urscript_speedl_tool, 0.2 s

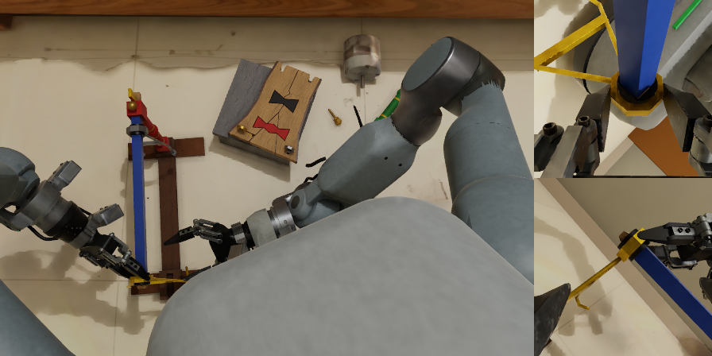R -180 920 35, -94 2 -34, -25 -74 63, 101. L -241 904 8, 62 58 -53, 70 -71 4, 40. Camera 1203, 0 98 22, 100 0 0

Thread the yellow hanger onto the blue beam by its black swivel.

speedl(in_tool([0.000, 0.000, 0.000, 0.00, 0.00, 0.00]), a=5) # right
rq_move(0) # right
speedl(in_tool([0.012, -0.002, -0.005, 0.00, 0.00, 0.00]), a=5) # left
rq_move(255) # left
